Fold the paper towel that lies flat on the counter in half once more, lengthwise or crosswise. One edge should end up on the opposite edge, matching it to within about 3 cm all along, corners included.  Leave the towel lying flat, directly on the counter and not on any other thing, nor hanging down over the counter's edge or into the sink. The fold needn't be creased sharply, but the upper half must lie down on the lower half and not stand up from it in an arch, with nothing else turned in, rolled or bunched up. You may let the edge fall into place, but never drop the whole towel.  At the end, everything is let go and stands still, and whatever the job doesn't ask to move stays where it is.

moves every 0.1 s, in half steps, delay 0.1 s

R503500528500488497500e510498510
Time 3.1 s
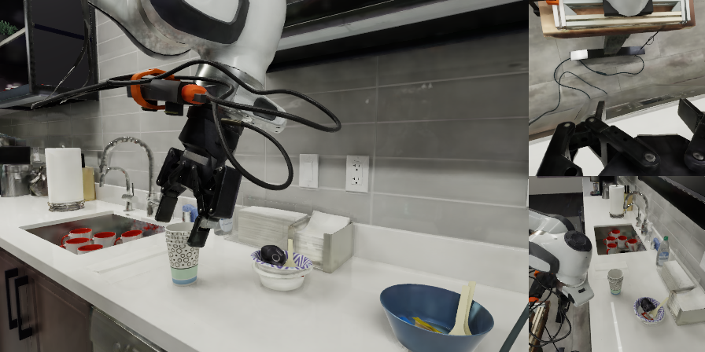C506 R471530349468594488432486572089e396439294

R502504610503454489500e530494538
R482510732507404479500e553492582
R482508709506416480500e549492578
R420522797509382480500e559498616
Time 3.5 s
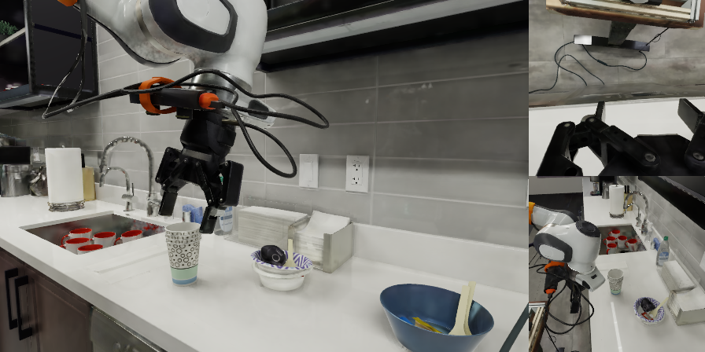C506 R468530371481597484413491548089e398439299

R443518709507412487500e543500592
R356530789514376489500e541510626
R392522709510408493500e528510596
R280532766518376496500e518520623
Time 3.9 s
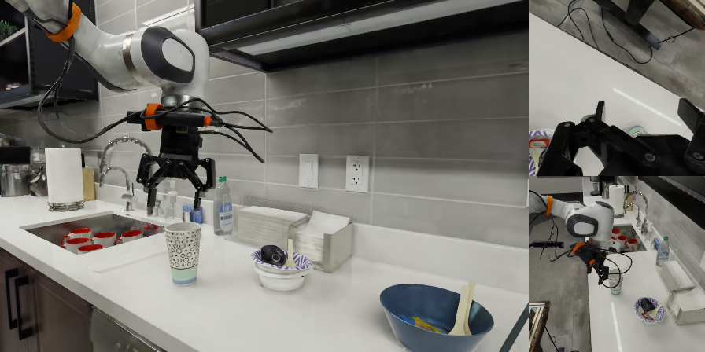C506 R448534409496599484400496495089e403439313

R337524687514408497500e511516591
R239530711520386503500e500526607
R314520645514418503500e500520579
R266520639517412506500e488526585
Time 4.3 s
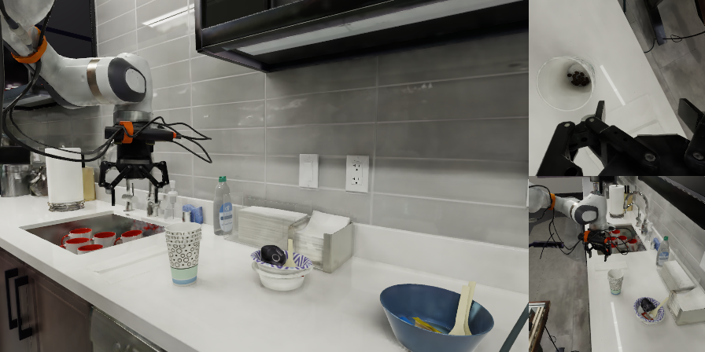C506 R413539438502600493416498446089e403442326

R302516604514426506500e486524571
R370510573510448504500e491518551
R440506542506472503500
R496500527504486501500
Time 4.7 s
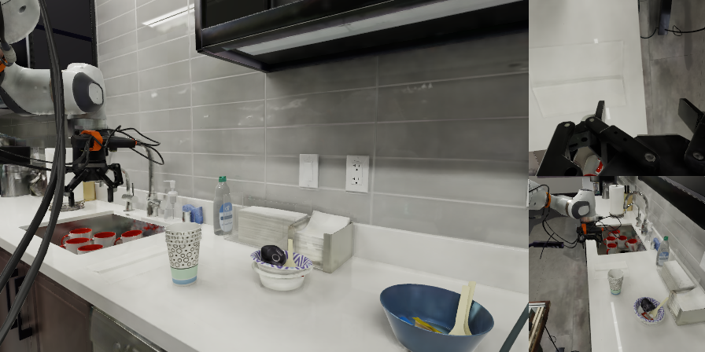C506 R386541448500600498435499424089e401444334

R515496521503492500500
R514496517
R510496513
R506498509
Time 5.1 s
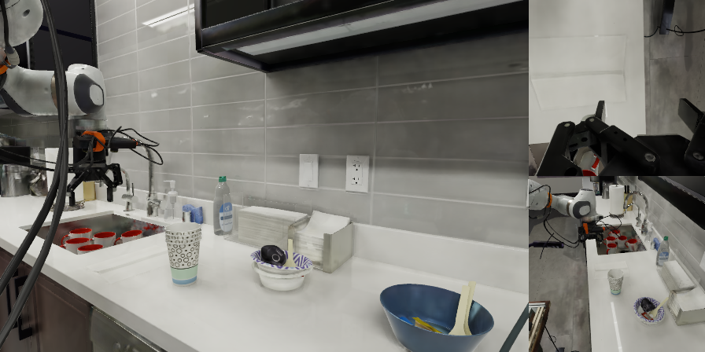C506 R388541450500600499437499422089e401445335

R503500506
hold
hold
hold
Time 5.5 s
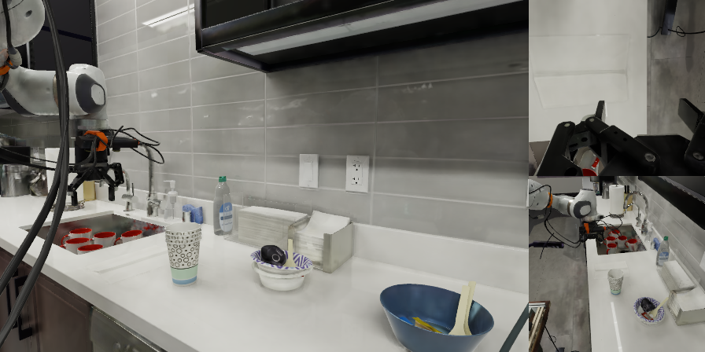C506 R388541451500600500438500422089e402445336

hold
hold
R499530501500500500460
R499560501500500500460
R497574500500500500460
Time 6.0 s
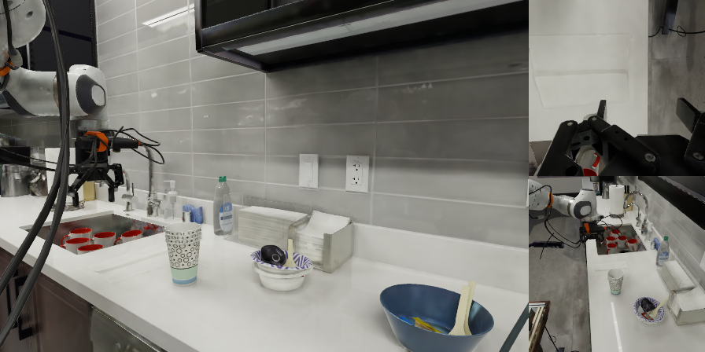C506 R388543451500600500438500421076e402445337

R496590496500500500471
R496596493500500500481
R496594493500500500491
R497596492
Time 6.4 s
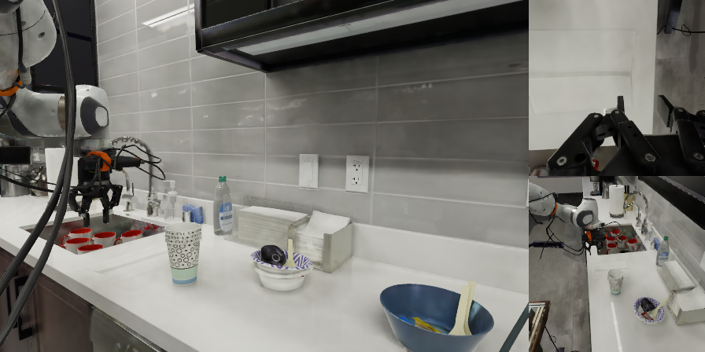C506 R388557452499600500440500420046e403448342

R497596492
R497594492
R497588492
R497580492
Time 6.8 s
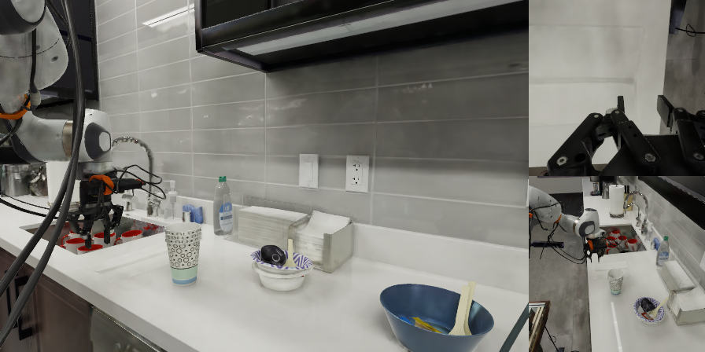C506 R388571453499600500441499419046e405451348

R496568490
R496554490
R496536490
R497528492
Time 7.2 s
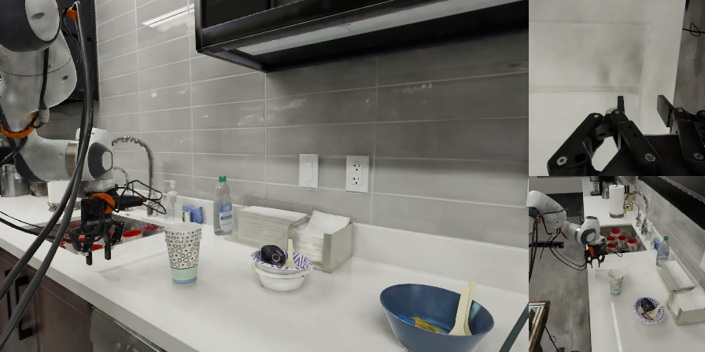C506 R388580453499600500441499419046e406454352

R499524490
R499522490
R499522490
R497522489
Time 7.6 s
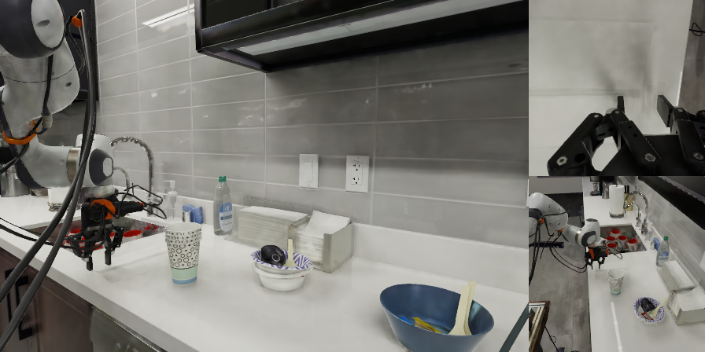C506 R388584453499600500441499419046e406455354

R497522489
R499522487
R499518487
R500512489
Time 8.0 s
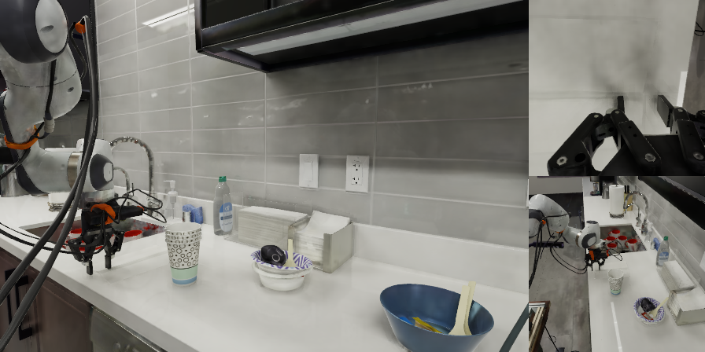C506 R388586453499600500441499419046e406456355

R500506489
R499506487
R499506487
R499506487
R499506487
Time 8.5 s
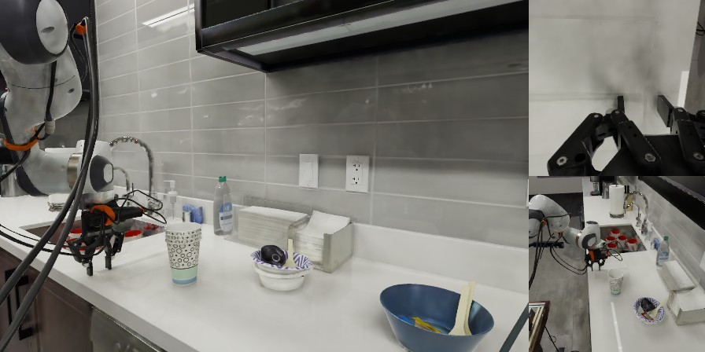C506 R388587453499600500440500420046e406456355

R500506486
R500504486
R500504486
R501504487
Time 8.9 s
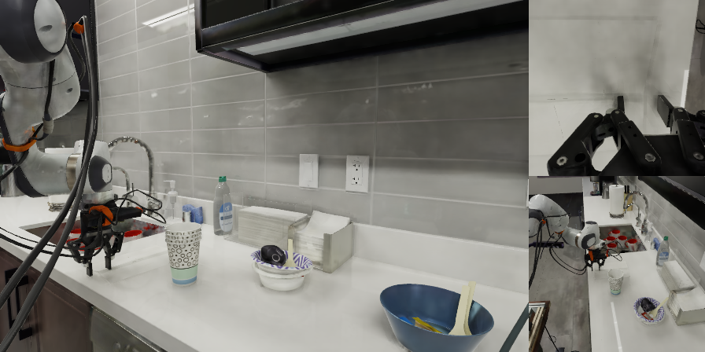C506 R388587453500600501439501421046e405456355

R501504490
R500504492
R501504493
R501504493
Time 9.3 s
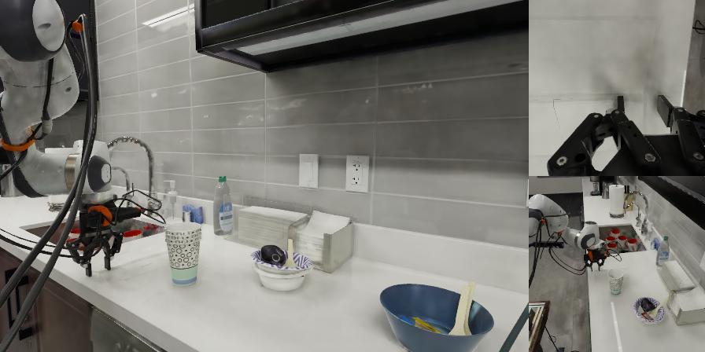C506 R388587452500600501439501421046e405456355

R500504494
R501504496
R501504496
R501504496
R501504496
R501504496
R501504496
R501504496
R501504496
R501504496497498500460
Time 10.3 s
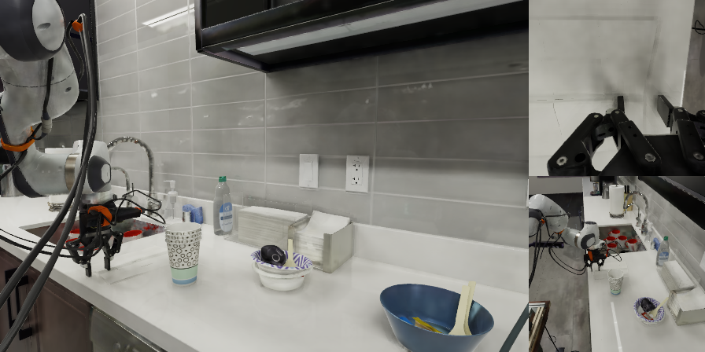C506 R388587452500600501439501421046e405456354

R501502496497498500460
R500502494497498500460
R497506494497498500467
R500506497497498500477
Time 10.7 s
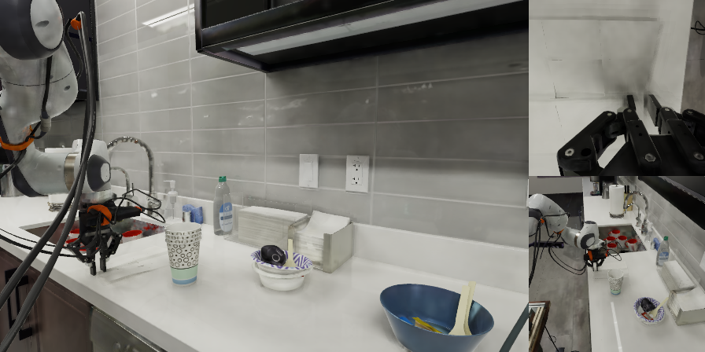C506 R387586451500600501439501421013e405455354

R504508501497500500487
R506506503497500500491
R506506503497500500491
R506506503497500500491
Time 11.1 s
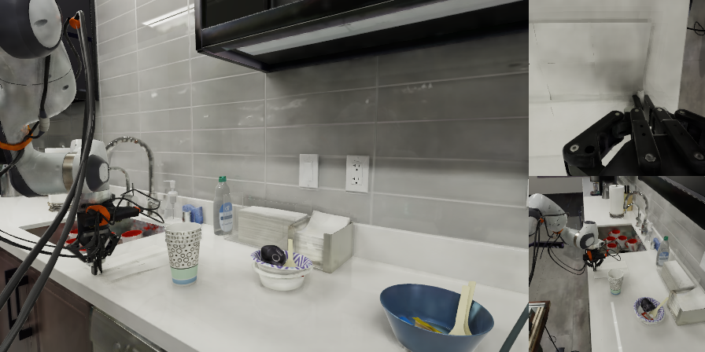C506 R387586451500600501439501421009e405455353

R506506503
R506506503
R504506504
R504506504
R504506504
R504506504
R506466506
R506426506
R510380510
R511340520
R506360523
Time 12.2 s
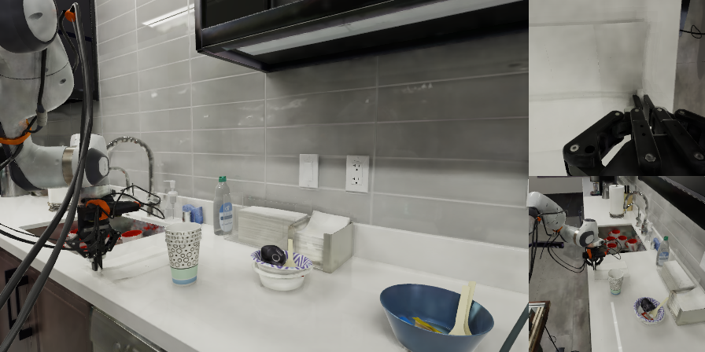C506 R389578451502600499438501422009e404453350

R504352524501496504491
R503350523500494506491
R504336527499494507491
R507324530499494507491
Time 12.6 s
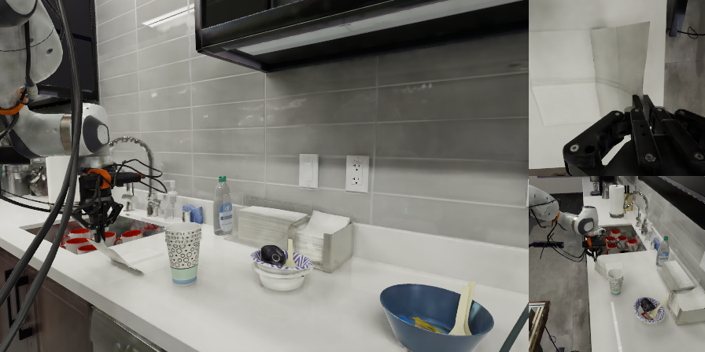C506 R391559453503600500437502422009e403448343

R506316531501494507491
R506316531501494507491
R504324530500494508491
R503334528499494507491
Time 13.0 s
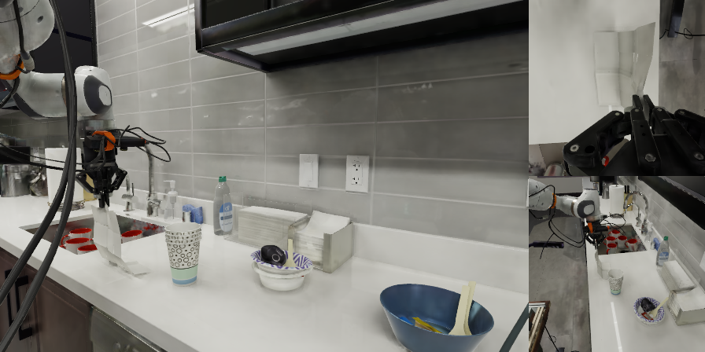C506 R393535455504600500437503422009e402446339

R508390540499492507491
R517444551500492508491
R528496565499492510491
R538528575497492508491
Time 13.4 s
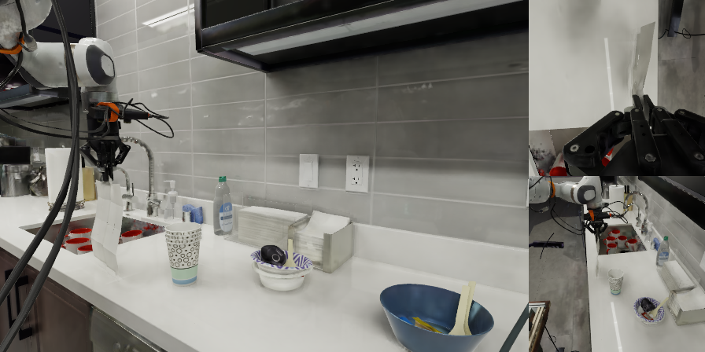C506 R396524459503600501437503422009e403447341

R545540582497492506491
R548540588500492506491
R548534594501492504491
R549530595504494504491
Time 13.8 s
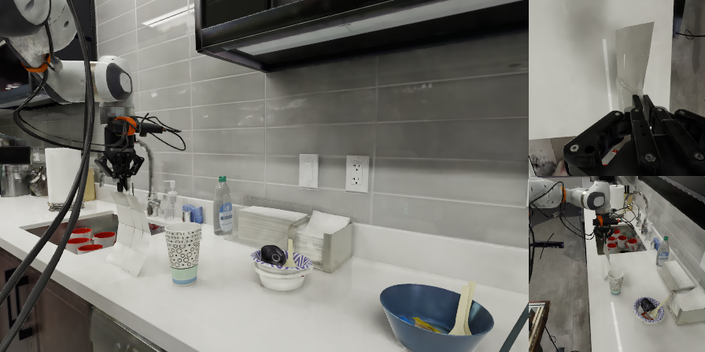C506 R402534467502600498437500422009e406452350

R535512578504494504491
R536514579506494506491
R539518582506492506491
R545522585506492503491
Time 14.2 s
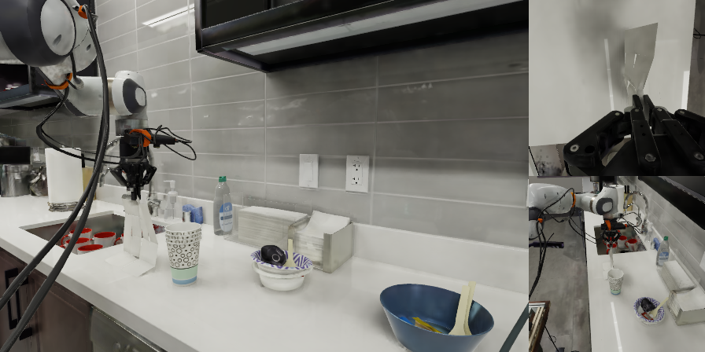C506 R408541475502600498437499422009e409459358

R546536584506492503491
R544546581504494504491
R515546547504494504491
R490542513504494504491
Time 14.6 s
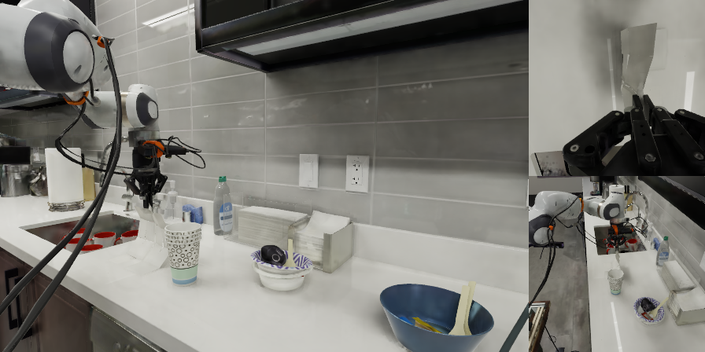C506 R413550482502600497437499422009e411465364

R475528489506494503491
R465528470506494503491
R461532457506496503491
R463534452
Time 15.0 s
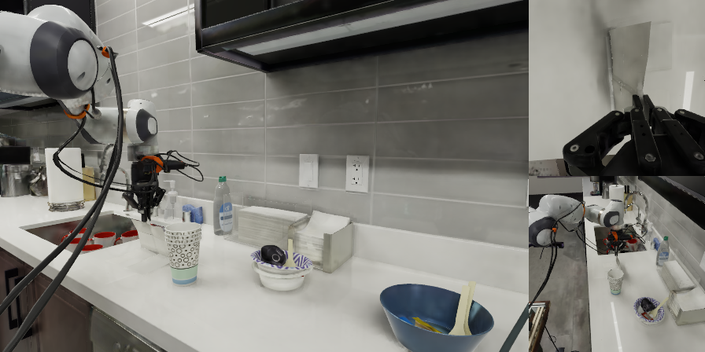C506 R409560479501600498439498421009e411466365

R466540452
R469546455
R472546460
R480528472
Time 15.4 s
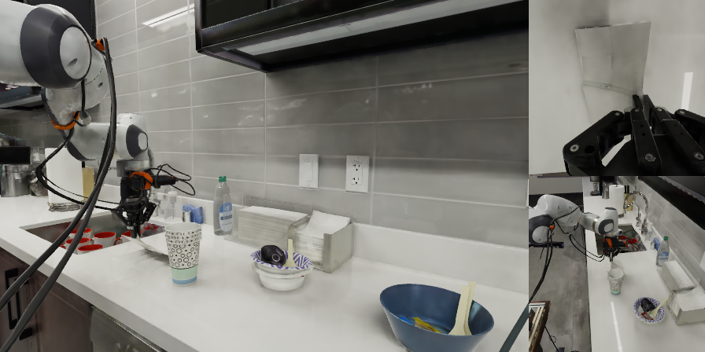C506 R404571472500600497439498421009e410463362

R485520482
R490512490506500500491
R493508496506500500491
R493506499507498499491
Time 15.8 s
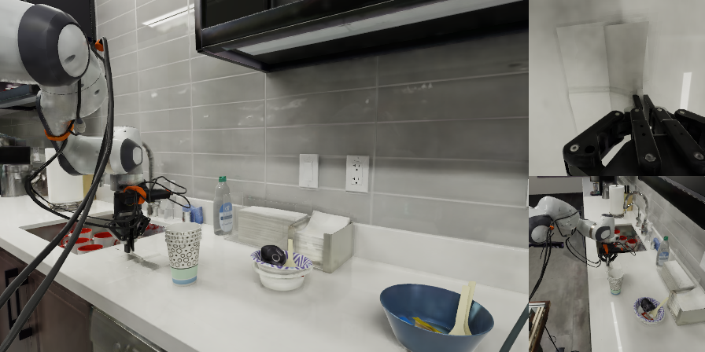C506 R401579468500600497439497421009e410463362

R493502504507498499491
R496498507
R496494510
R497494511
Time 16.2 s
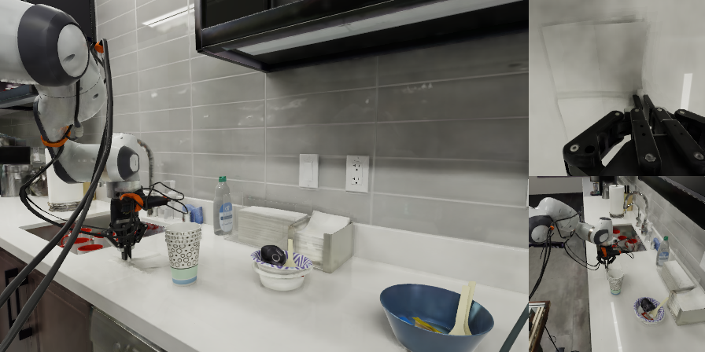C506 R400583466500600498439498420009e409463362

R499494513
R499496513
R499490516
R501486518
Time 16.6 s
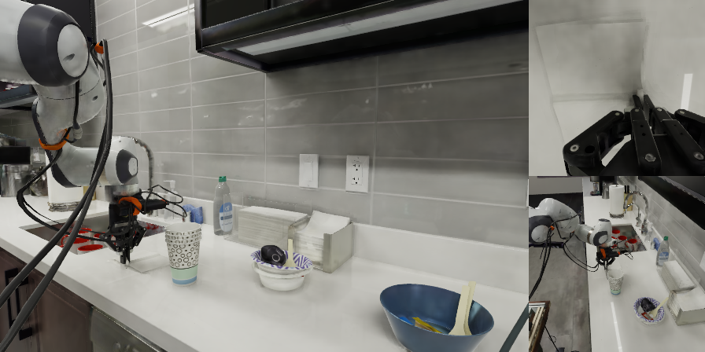C506 R400585465500600498439498420009e409463362

R501482521
R501482521
R501482521
R501482521
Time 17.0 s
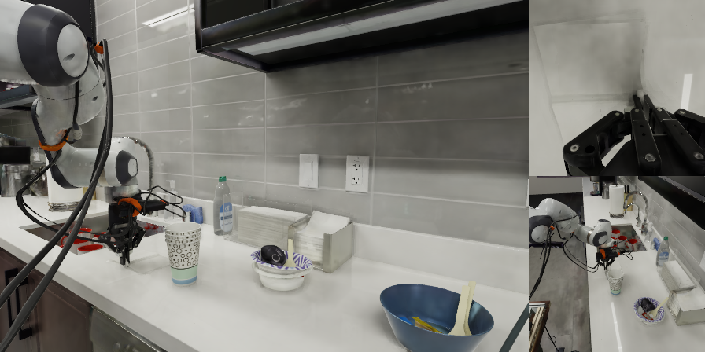C506 R400585465500600498440499420009e409463362

R501482518
R501484516
R501486510
R500492506
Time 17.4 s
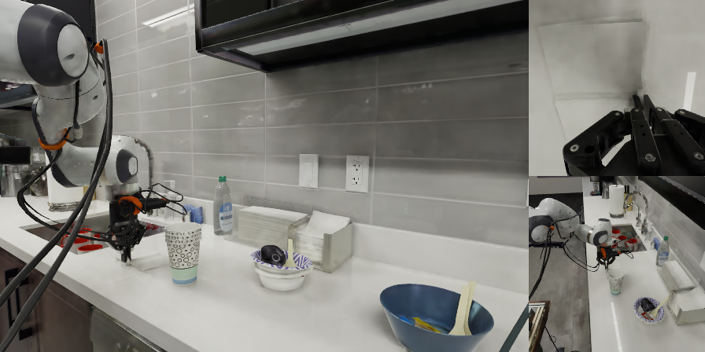C506 R400583468501600500440501420009e409463362

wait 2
R499502496
R499502496
R499502496
R499502496
R501502496
hold
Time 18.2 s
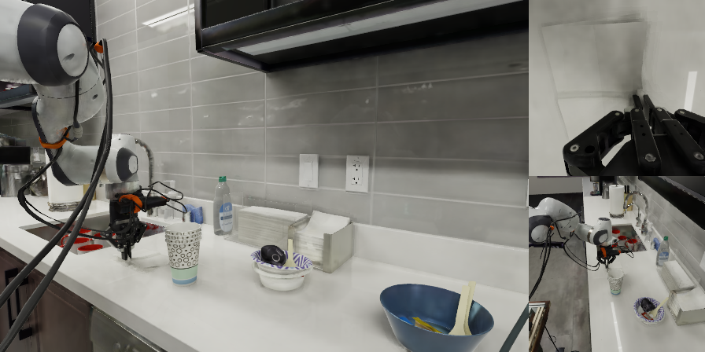C506 R400582468501600500440501420009e409463362

hold
hold
hold
R501500501499500501515
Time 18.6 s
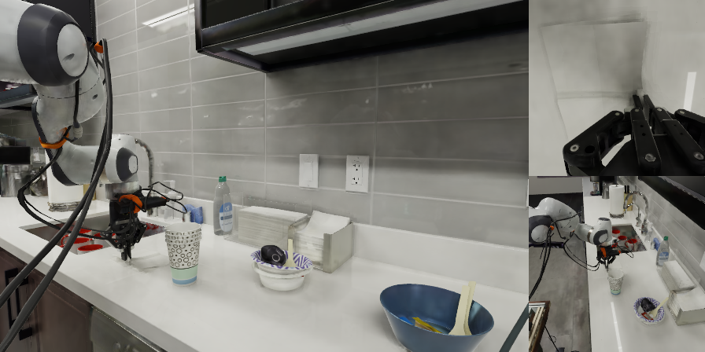C506 R400582467501600500440500420009e409463362

R500500500499500501515
R499500501500500500515
R497500503500500500506
hold
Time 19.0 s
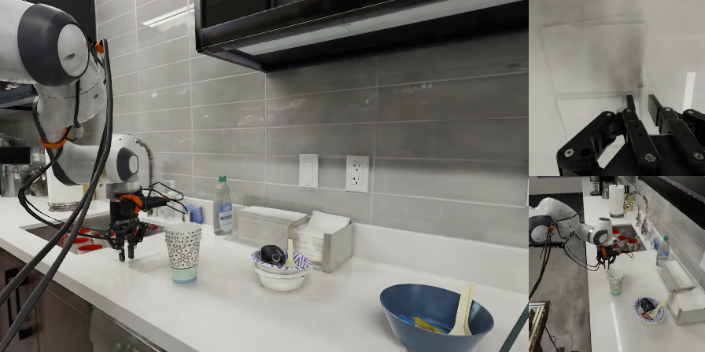C506 R400582467500600500439500420024e410463362

hold
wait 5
R500474503500500500536
R500446503500500500536
R500408500500500500532
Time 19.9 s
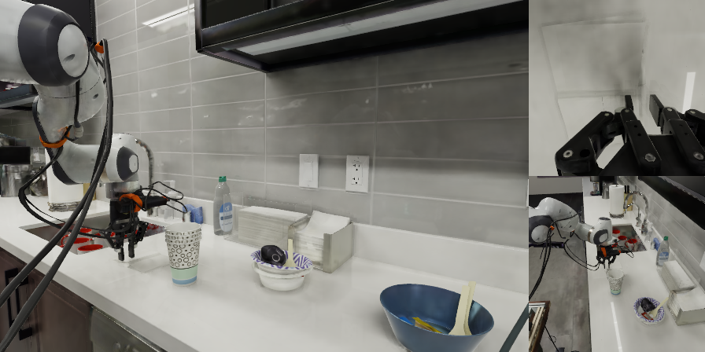C506 R400581468501600499439500420037e409462361

R500380497501500501523
R500368492501500501513
R499370487
R497410486
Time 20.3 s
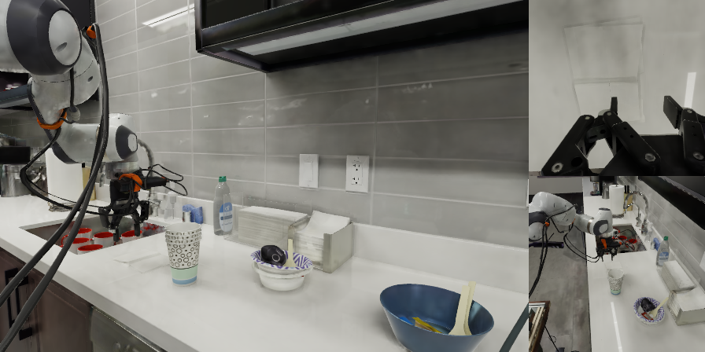C506 R401564469502600500439501421060e408459358

R494450486
R496484487500498506500
R496500487499498507500
R497502489499498507500
